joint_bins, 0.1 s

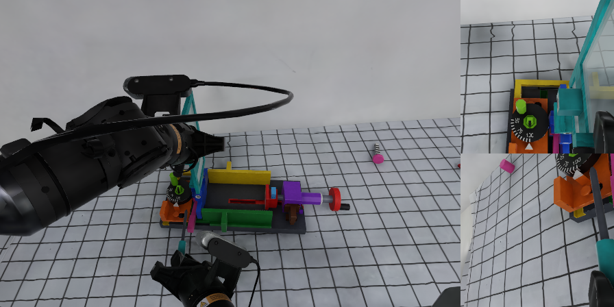R joints 81 118 -63 74 -43 11, 235 140 88, 74 46 -49, -3 -70 -71, 12. L joints -37 82 -68 34 44 -53, 360 121 249, 70 -7 -71, -7 -100 3, 7. Camera 24 39 577, 69 2 -72, -1 -100 -4

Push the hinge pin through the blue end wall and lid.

128 128 128 129 128 128 0 128 128 128 128 128 128 0
